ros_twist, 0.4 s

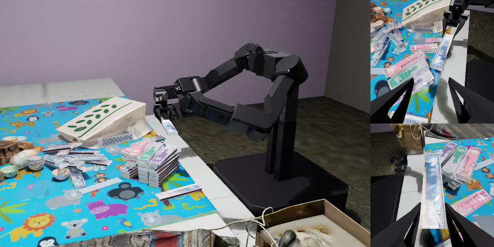R 520 -136 174, 7 79 -61, 99 -11 -3, 48. L 536 96 272, 22 -69 -69, -96 -29 -1, 72. Camera 1076 1686 853, -32 -88 -34, -94 34 0

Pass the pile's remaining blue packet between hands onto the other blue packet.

right_twist: {linear: {x: -0.001, y: 0.005, z: 0.000}, angular: {x: 0.00, y: 0.00, z: 0.04}}
right_gripper: {position: 0.035}
left_twist: {linear: {x: 0.002, y: -0.109, z: -0.013}, angular: {x: 0.02, y: 0.00, z: -0.48}}
left_gripper: {position: 0.072}
